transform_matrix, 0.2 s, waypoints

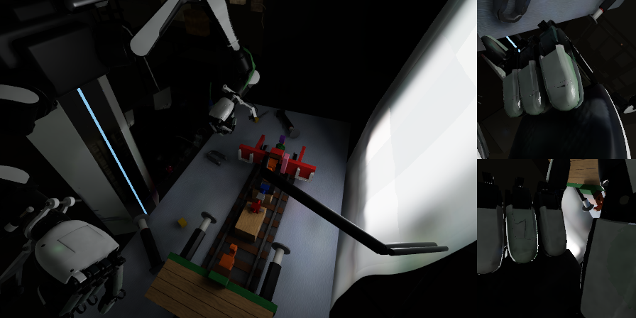R 357 -363 232, 20 0 -98, -97 -13 -20, 34, tips 39 98 68, 40 38 74, 23 74 8, 39 72 -5, 53 72 -17. L 227 293 79, -39 12 -92, -21 -98 -3, 18, tips 29 -95 72, 31 -50 72, 20 -74 9, 32 -73 -5, 47 -73 -20. Camera 619 -317 679, -32 60 -73, 88 47 0
right matrix: 0.126 -0.971 0.203 0.357 -0.992 -0.129 -0.003 -0.363 0.029 -0.201 -0.979 0.232; gripper: 0.034; thumb: 0.039 0.098 0.068; index: 0.040 0.038 0.074; middle: 0.023 0.074 0.008; ring: 0.039 0.072 -0.005; little: 0.053 0.072 -0.017
left matrix: 0.898 -0.213 -0.386 0.227 -0.182 -0.977 0.115 0.293 -0.402 -0.033 -0.915 0.079; gripper: 0.018; thumb: 0.029 -0.095 0.072; index: 0.031 -0.050 0.072; middle: 0.020 -0.074 0.009; ring: 0.032 -0.073 -0.005; little: 0.047 -0.073 -0.020

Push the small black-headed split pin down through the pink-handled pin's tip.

right matrix: 0.126 -0.971 0.202 0.357 -0.992 -0.128 0.003 -0.364 0.023 -0.201 -0.979 0.232; gripper: 0.040; thumb: 0.039 0.097 0.068; index: 0.040 0.040 0.073
left matrix: 0.959 -0.162 -0.231 0.260 -0.146 -0.986 0.087 0.280 -0.242 -0.049 -0.969 0.125; gripper: 0.000
